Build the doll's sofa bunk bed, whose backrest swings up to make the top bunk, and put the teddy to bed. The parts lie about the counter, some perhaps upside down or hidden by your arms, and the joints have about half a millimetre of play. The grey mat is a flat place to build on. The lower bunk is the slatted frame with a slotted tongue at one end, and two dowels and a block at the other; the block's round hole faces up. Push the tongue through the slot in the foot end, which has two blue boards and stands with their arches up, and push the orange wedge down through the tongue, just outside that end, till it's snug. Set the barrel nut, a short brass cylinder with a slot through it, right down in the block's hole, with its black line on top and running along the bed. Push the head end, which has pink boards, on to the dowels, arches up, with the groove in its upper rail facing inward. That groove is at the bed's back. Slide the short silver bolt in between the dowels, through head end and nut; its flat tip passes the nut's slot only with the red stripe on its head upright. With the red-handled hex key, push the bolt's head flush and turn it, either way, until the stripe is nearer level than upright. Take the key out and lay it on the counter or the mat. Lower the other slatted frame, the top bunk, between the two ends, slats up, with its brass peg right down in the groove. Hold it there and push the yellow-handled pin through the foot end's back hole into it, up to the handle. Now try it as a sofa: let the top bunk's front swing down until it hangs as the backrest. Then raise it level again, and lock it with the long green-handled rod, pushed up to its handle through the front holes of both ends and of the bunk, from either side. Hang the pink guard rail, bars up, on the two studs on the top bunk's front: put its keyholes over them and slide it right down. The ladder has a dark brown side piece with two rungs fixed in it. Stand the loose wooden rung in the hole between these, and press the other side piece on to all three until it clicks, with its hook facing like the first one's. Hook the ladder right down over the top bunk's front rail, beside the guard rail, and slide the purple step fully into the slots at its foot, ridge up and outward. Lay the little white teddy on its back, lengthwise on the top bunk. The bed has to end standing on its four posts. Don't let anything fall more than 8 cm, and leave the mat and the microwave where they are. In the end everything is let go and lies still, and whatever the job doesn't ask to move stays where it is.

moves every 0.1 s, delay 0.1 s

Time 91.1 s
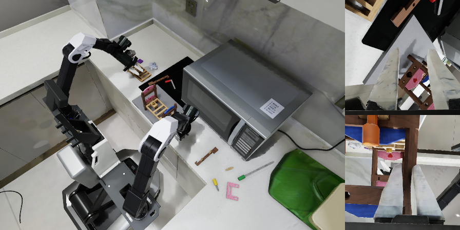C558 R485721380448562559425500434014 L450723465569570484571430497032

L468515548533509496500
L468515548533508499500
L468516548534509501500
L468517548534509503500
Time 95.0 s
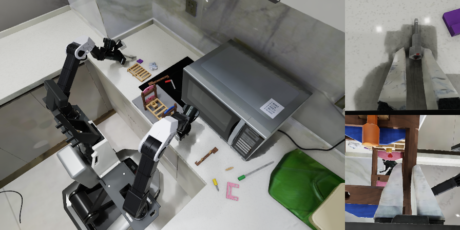C558 R485721380448562559425500434014 L425747517568558544555500416018

L502498501501500500486
L501499501500500500486
L501499501500500500486
hold
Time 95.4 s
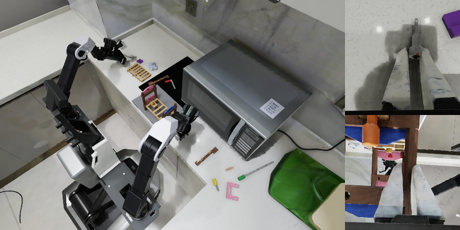C558 R485721380448562559425500434014 L425747517568558544555500416015

hold
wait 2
L500489500
L500478500501501499490
L505472488501507500490
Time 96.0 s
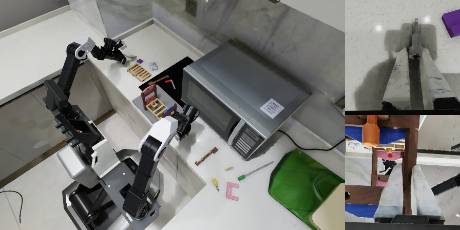C558 R485721380448562559425500434014 L425746517568559544555499416015

L510473476501513502490
L516481457499521503490
L522487442498527504490
L523493434497529504490
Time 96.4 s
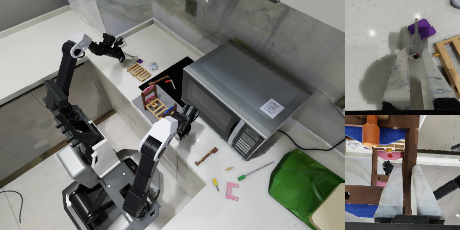C558 R485721380448562559425500434014 L430736506574560530535503406015

L523495432497530503490
L522497432497530502490
L522497433497529501490
L523500433496529499490
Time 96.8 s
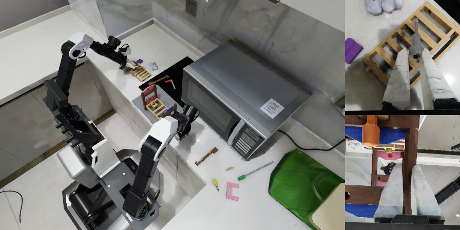C558 R485721380448562559425500434014 L438734481578563497494503400015

L523501433496529498490
L524503434496528497490
L525503435496527496490
L523505438496525495490
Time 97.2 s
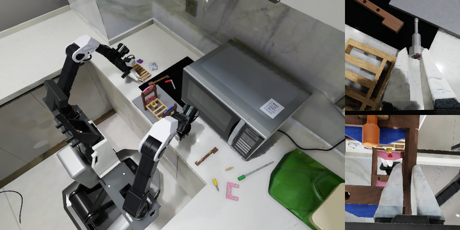C558 R485721380448562559425500434014 L446734456572559464455500410015

L522506440495524494490
L518506450496519495490
L515507459496515496490
L510504473497509498490
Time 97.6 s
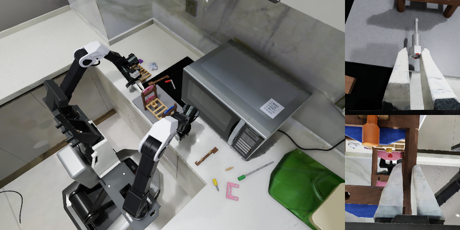C558 R485721380448562559425500434014 L454736435562552441431500427015

L508502483498504500490
L505500491
L503499494
L501500497
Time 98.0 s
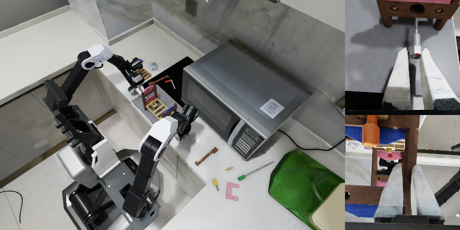C558 R485721380448562559425500434014 L457737429559550437427500432015

L500500498
L499500499
L498500499
L498500499
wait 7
L501500499
L501499498
L502499497
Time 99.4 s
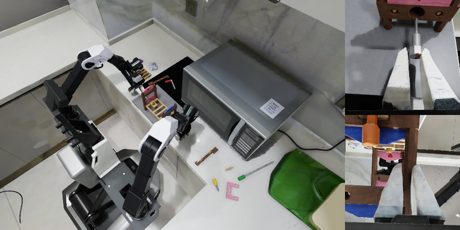C558 R485721380448562559425500434014 L457737428559550437427500432015

L503499497
L503500496
L503500496
L504500495
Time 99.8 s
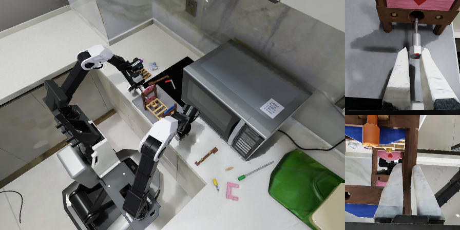C558 R485721380448562559425500434014 L458737427559550437427499432015

L505500494
L505501495
L505501495
L505501495
